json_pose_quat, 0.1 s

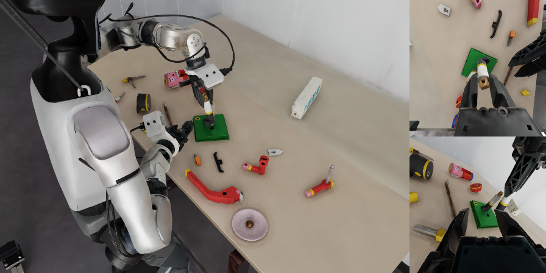R 236 14 67, 79 59 -16, 57 -62 54, 49. L 313 14 114, 10 -25 -96, -99 8 -13, 19. Camera -66 -547 624, 40 61 -69, 83 -56 0
{"right": {"position": [0.236, 0.014, 0.067], "rotation": [0.019, -0.623, -0.438, -0.648], "gripper": 0.049}, "left": {"position": [0.313, 0.014, 0.114], "rotation": [0.047, 0.666, -0.733, 0.130], "gripper": 0.019}}

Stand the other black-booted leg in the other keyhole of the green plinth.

{"right": {"position": [0.237, 0.013, 0.068], "rotation": [0.010, -0.619, -0.438, -0.651], "gripper": 0.050}, "left": {"position": [0.328, 0.014, 0.117], "rotation": [0.016, 0.651, -0.756, 0.063], "gripper": 0.007}}
